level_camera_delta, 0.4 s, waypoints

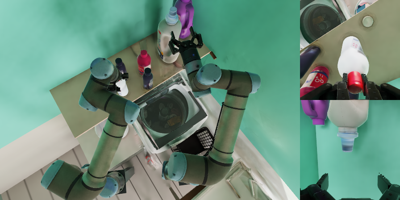R 144 633 556, -27 -14 95, -96 0 -27, 88. L -173 810 396, -1 94 34, -100 0 -5, 27. Camera 1750, 0 95 32, 100 0 0

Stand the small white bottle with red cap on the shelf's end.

R500500500500500500499 L501513499500500500482
